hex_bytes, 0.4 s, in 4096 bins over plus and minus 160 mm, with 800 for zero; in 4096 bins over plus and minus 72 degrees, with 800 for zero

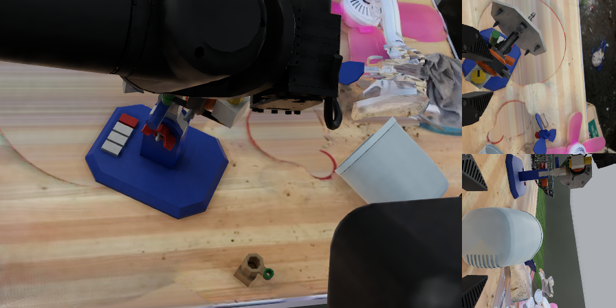R 470 797 424, -74 9 67, 67 5 74, 107. L 132 564 450, -3 89 46, 100 1 6, 43. Camera 850, 18 84 51, 98 -21 0

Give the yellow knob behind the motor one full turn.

7E98047FD8008027FA00280080080080080080096F
